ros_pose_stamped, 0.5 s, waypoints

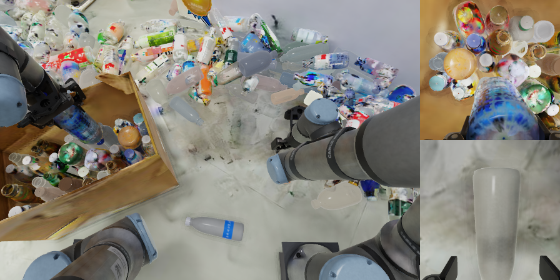R 399 -308 97, 0 0 -100, 2 -100 0, 87. L 384 362 389, 0 0 -100, -69 72 0, 66. Camera 87 -17 961, 38 1 -93, 1 -100 0
right_pose: {position: {x: 0.3987, y: -0.3077, z: 0.0971}, orientation: {x: 1.000, y: 0.008, z: -0.001, w: 0.002}}
right_gripper: {position: 0.0870}
left_pose: {position: {x: 0.3838, y: 0.3622, z: 0.3893}, orientation: {x: -0.373, y: 0.928, z: 0.000, w: 0.000}}
left_gripper: {position: 0.0661}

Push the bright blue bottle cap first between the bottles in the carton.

right_pose: {position: {x: 0.4007, y: -0.3077, z: 0.0711}, orientation: {x: 1.000, y: 0.010, z: -0.001, w: 0.003}}
right_gripper: {position: 0.0876}
left_pose: {position: {x: 0.3838, y: 0.3622, z: 0.3633}, orientation: {x: -0.376, y: 0.927, z: -0.005, w: -0.003}}
left_gripper: {position: 0.0268}
